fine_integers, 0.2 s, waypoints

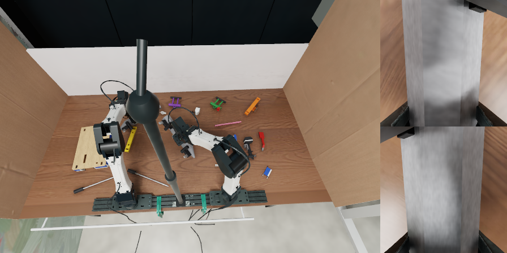R 343 -4 83, 45 22 -86, 56 -82 8, 50. L 503 247 78, 37 -26 -89, -83 -51 -20, 50. Camera -149 -35 1010, 51 -3 -86, -5 -100 0
34287,-398,8317,-28206,-9095,-7893,4996,50333,24711,7812,26085,-15315,7198,4999

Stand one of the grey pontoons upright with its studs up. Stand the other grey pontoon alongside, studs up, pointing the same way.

33381,-1746,9322,-27518,-6794,-7502,628,49050,21556,9490,25823,-13494,7440,718
